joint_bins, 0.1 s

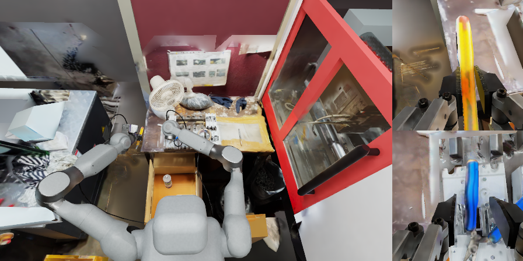R joints 30 85 -60 63 151 -23 70, 676 100 128, 44 7 -89, -3 -99 -10, 37. L joints -69 -38 114 -97 -130 26 -21, 638 297 159, 61 -8 -79, -14 -99 0, 14. Camera -83 -27 1283, 56 -3 -83, -2 -100 3

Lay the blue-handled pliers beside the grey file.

127 128 128 127 127 128 126 97 128 128 128 128 128 128 128 0
